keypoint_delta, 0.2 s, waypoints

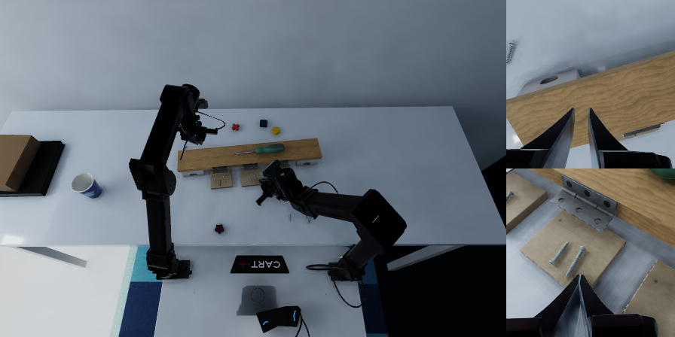R 22 912 451, -58 58 57, 70 1 71, 1. L -206 814 562, 10 99 2, 98 -10 -17, 12. Camera 933, -1 87 49, 100 1 0

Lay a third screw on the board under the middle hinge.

R500500501499504493505505499 L453520526505499486499501497
